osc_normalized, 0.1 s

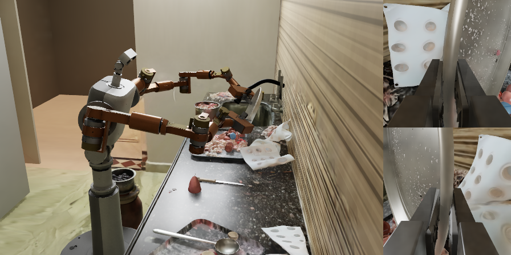R 638 143 183, 58 79 -20, 74 -61 -29, 5. L 662 415 206, 47 -82 -31, -78 -56 29, 5. Camera 539 -1711 817, -10 93 -34, 99 11 0

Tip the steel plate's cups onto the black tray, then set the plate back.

[-0.003, -0.002, 0.048, -0.003, -0.032, 0.001, 1.00, -0.007, 0.001, 0.050, -0.001, -0.032, 0.010, 1.00]
